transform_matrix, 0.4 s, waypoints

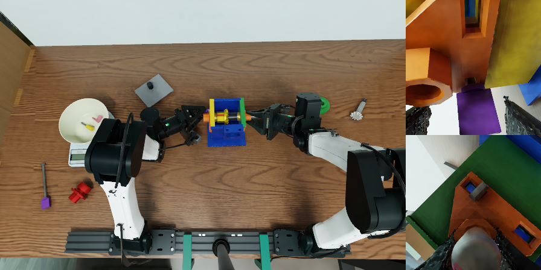R 383 -92 97, 41 81 -41, -70 -2 -72, 27. L 410 70 72, 47 -87 -14, 0 16 -99, 49. Camera 68 33 799, 34 4 -94, 0 -100 -4
right matrix: 0.592 -0.696 0.407 0.383 -0.579 -0.016 0.815 -0.092 -0.561 -0.718 -0.413 0.097; gripper: 0.027
left matrix: -0.883 0.002 0.469 0.410 -0.463 0.156 -0.872 0.070 -0.075 -0.988 -0.136 0.072; gripper: 0.049

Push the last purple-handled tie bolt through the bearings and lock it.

right gripper: 0.025
left matrix: -0.714 -0.232 0.660 0.354 -0.660 -0.088 -0.746 0.168 0.231 -0.969 -0.090 0.118
